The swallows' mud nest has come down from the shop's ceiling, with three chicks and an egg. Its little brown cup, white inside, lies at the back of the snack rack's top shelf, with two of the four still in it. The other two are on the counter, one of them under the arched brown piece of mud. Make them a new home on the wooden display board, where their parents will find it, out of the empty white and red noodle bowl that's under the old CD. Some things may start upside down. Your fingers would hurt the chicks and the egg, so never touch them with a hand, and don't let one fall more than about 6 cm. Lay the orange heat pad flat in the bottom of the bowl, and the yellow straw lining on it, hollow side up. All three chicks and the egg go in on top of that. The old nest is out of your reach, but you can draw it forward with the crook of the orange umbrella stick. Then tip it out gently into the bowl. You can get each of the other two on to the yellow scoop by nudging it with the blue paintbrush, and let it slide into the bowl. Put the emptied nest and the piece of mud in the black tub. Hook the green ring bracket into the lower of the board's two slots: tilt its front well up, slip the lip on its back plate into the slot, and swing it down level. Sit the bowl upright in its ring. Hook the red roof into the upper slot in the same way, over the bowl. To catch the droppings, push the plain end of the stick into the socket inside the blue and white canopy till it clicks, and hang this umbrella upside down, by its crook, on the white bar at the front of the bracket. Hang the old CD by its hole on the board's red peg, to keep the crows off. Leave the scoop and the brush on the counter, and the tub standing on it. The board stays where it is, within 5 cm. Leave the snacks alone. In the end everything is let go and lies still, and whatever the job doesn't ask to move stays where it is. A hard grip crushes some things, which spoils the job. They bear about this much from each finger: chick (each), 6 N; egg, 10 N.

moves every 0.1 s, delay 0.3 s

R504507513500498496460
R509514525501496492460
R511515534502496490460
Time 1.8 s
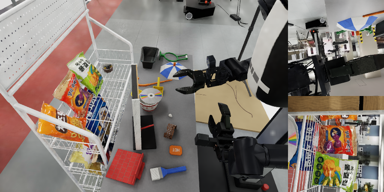C546 R532654425401515496495494600094e676619457 L584663398501502600515401501094e649627318

R510514533501496490460e505485530
R509513532501497491462e503486528
R510514532502496491473
R511515532502496491484
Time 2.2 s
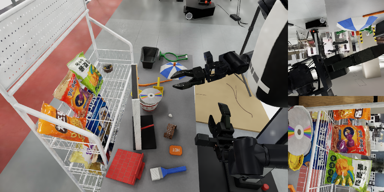C546 R536660436404528490488495599050e678615465 L584663398501502600515401501094e649627318

R510514533502496491494
R510515532501496491500
R510515533501496491500
R510516533502497491500
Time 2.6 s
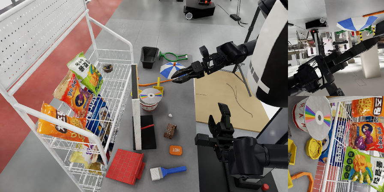C546 R540666448410540485482496598024e678609475 L584663398501502600515401501094e649627318

R510516533502497491500
R510515529501496491500
R508513527501497492500
R506510522501498494500
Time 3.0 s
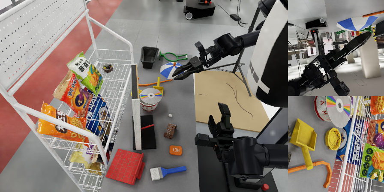C546 R543672460417551480476497597023e677604483 L584663398501502600515401501094e649627318

R506508517501498495500
R505507514501498496500
R504506512501499497500
R503505509500500497500
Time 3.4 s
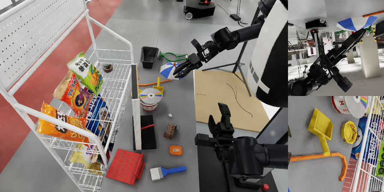C546 R546676468423559477471499596023e675601488 L584663398501502600515401501094e649627318

R503504507500499497500
R502504508
R502504508501499498500
R502504507
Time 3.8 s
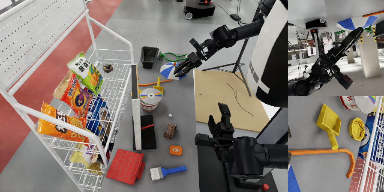C546 R548678472425562476470500595023e674600490 L584663398501502600515401501094e649627318

R501501505
R501500503
R500500501
hold
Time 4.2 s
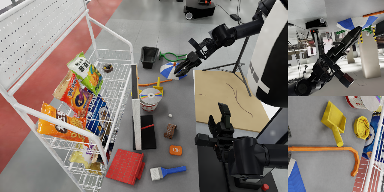C546 R548680474427564476469499595023e673599491 L584663398501502600515401501094e649627318

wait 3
R491506498500500499500
R483512496499501499500
R486508497
R489509498
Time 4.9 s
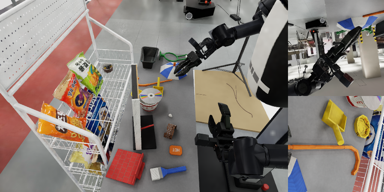C546 R547681474427564476469500595023e672600491 L584663398501502600515401501094e649627318

R488511498
R488511498
R490509498
R494506499
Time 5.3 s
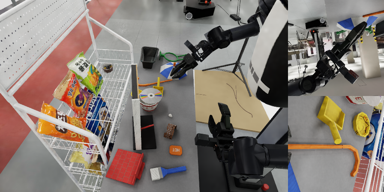C546 R541684473427564476469501595023e667604491 L584663398501502600515401501094e649627318

R496505499
R496506499
R495507499
R495507499
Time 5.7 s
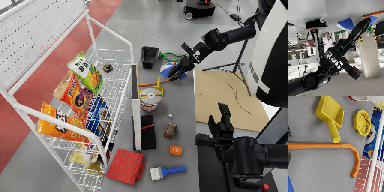C546 R538686472427564476469501595023e664607491 L584663398501502600515401501094e649627318

R495506499
R497505499
R499504500501501500477
R501503501501501499477
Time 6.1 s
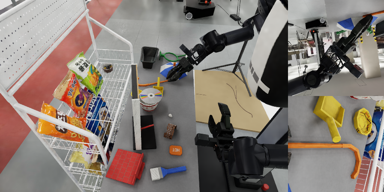C546 R536688472427564476470501595023e662608490 L584663398501502600515401501094e649627318

R501502500500501499484
R501501500500500500493
R501501500500500500493
R501501500500500500493
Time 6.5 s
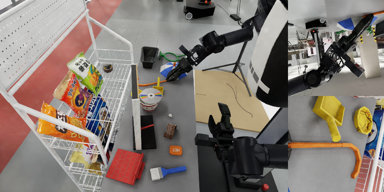C546 R536689472427564477470500595009e661609490 L584663398501502600515401501094e649627318

hold
hold
hold
hold
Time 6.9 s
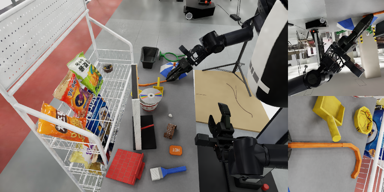C546 R536689472427564477470500595009e662609489 L584663398501502600515401501094e649627318

R501495500500504500493
R501490500500508500493
R499484500500512500493
R497480501500516501493
R491470499499516501493
R486462498499515501493
R471465501500510502493
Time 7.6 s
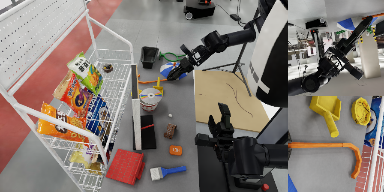C546 R536685473425565491487499599009e664612485 L584663398501502600515401501094e649627318

R462477499500506501493
R460485501501506500493
R460487498500505500493
R460488498499505500493
